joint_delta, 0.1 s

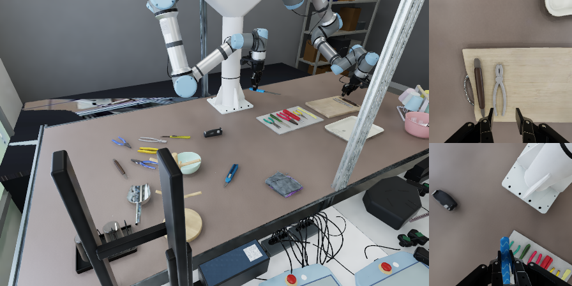R joints 21 -39 113 -123 103 -139, 306 -9 238, 0 0 -100, -56 83 0, 19. L joints -69 -88 -92 -84 -137 -6, 402 730 93, -34 3 -94, -9 -100 0, 45. Camera 1445 -870 789, -74 38 -56, 45 89 0

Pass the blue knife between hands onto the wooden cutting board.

R500500500500500500481 L520461489520498438501
